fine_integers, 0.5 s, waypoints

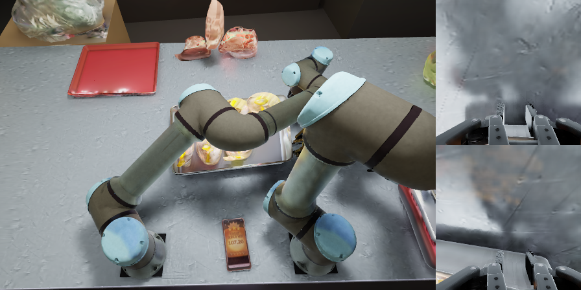R 389 -274 37, 18 60 -78, -98 7 -18, 31. L 613 -300 33, 5 17 -98, -100 7 -3, 30. Camera -167 25 927, 55 0 -84, -2 -100 -1
38867,-27423,3668,-17623,17874,4226,3086,61334,-29956,3289,-20390,21798,1458,2992

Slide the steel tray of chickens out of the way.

38819,-24855,3707,-17675,17822,4264,3027,61421,-27495,3575,-20542,21758,1585,3027
